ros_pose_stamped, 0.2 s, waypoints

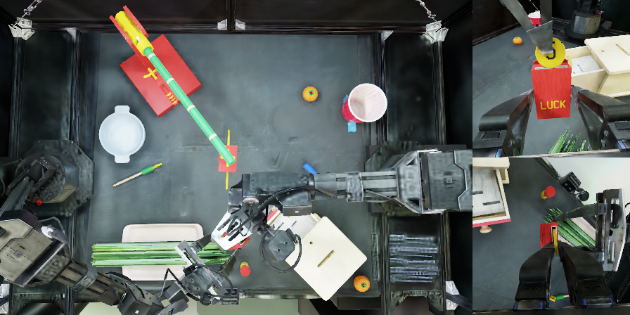R -125 -19 204, -49 5 -87, -60 71 37, 3. L -150 2 147, 61 -74 -29, -77 -63 -1, 49. Camera -6 4 1005, 6 -2 -100, 0 -100 2
right_pose: {position: {x: -0.1254, y: -0.0189, z: 0.2036}, orientation: {x: 0.362, y: -0.897, z: -0.117, w: 0.226}}
right_gripper: {position: 0.0034}
left_pose: {position: {x: -0.1504, y: 0.0024, z: 0.1468}, orientation: {x: 0.725, y: -0.346, z: 0.540, w: 0.252}}
left_gripper: {position: 0.0493}

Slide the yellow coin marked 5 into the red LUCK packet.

right_pose: {position: {x: -0.1234, y: -0.0209, z: 0.2096}, orientation: {x: 0.361, y: -0.898, z: -0.113, w: 0.224}}
right_gripper: {position: 0.0000}
left_pose: {position: {x: -0.1498, y: 0.0028, z: 0.1460}, orientation: {x: 0.726, y: -0.346, z: 0.538, w: 0.253}}
left_gripper: {position: 0.0056}
